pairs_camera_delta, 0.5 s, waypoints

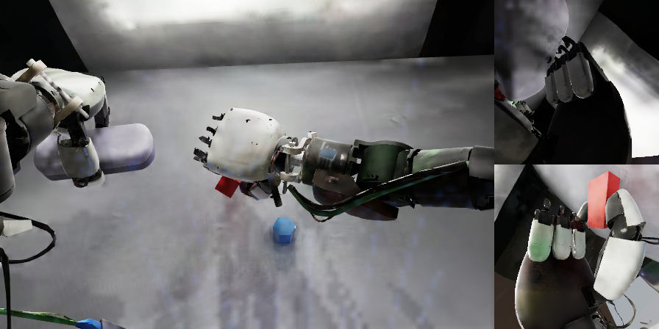R -23 21 516, -28 45 85, 85 52 0, 28, tips 18 95 80, 18 41 86, 22 76 16, 40 75 8, 57 72 -1. L -221 -13 468, 42 49 77, -11 -81 58, 66, tips 31 -114 76, 33 -21 79, 18 -74 12, 32 -73 -2, 46 -74 -15. Camera 483, -5 -57 -82

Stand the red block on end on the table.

R: position x=+0 y=-11 z=+0 rotation rx=-15.4 ry=+2.3 rz=+16.2 grip=-28 thumb thumb_x=+0 thumb_y=+0 thumb_z=+0 | L: position x=+0 y=+0 z=+0 rotation rx=+0.0 ry=+0.1 rz=+0.0 grip=-43 thumb thumb_x=+0 thumb_y=-1 thumb_z=+0 index index_x=+0 index_y=+1 index_z=+0
